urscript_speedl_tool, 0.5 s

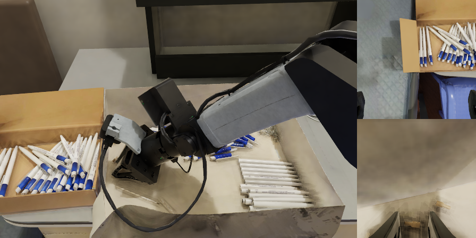R -135 483 393, -76 63 14, 14 -4 99, 28. L -406 191 286, -2 88 47, 100 -1 7, 98. Camera 492, -2 67 74, 100 3 0

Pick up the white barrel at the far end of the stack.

speedl(in_tool([0.000, 0.001, 0.001, 0.00, 0.00, 0.00]), a=5) # right
rq_move(221) # right
speedl(in_tool([0.000, 0.000, 0.000, 0.00, 0.00, 0.00]), a=5) # left
rq_move(0) # left
